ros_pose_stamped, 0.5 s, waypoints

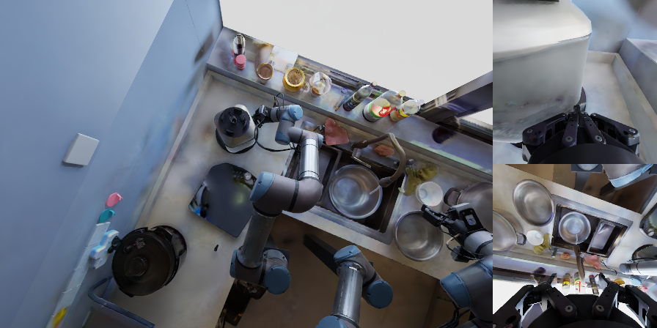R 381 -278 514, 48 2 -88, 0 100 2, 87. L 771 418 55, 6 69 -72, 100 -9 0, 0. Camera 349 385 1358, 12 2 -99, 13 -99 -1
right_pose: {position: {x: 0.3805, y: -0.2779, z: 0.5138}, orientation: {x: 0.004, y: 0.969, z: 0.011, w: 0.248}}
right_gripper: {position: 0.0875}
left_pose: {position: {x: 0.7706, y: 0.4183, z: 0.0554}, orientation: {x: -0.684, y: -0.627, z: -0.276, w: 0.252}}
left_gripper: {position: 0.0000}

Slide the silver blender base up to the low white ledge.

right_gripper: {position: 0.0876}
left_pose: {position: {x: 0.7701, y: 0.4401, z: 0.0798}, orientation: {x: -0.657, y: -0.655, z: -0.263, w: 0.264}}
left_gripper: {position: 0.0002}
